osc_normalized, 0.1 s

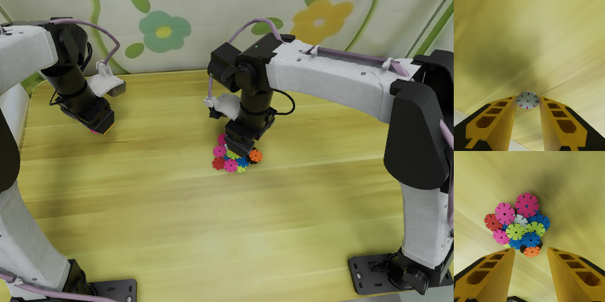R 297 -31 43, -8 2 -100, 75 -66 -8, 46. L 369 307 41, -1 0 -100, -58 -81 1, 32. Camera -5 69 621, 44 -8 -90, -9 -99 5

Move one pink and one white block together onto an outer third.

[0.002, -0.001, -0.027, 0.000, 0.000, 0.000, 0.02, -0.001, 0.001, -0.022, 0.000, 0.000, 0.000, 0.45]
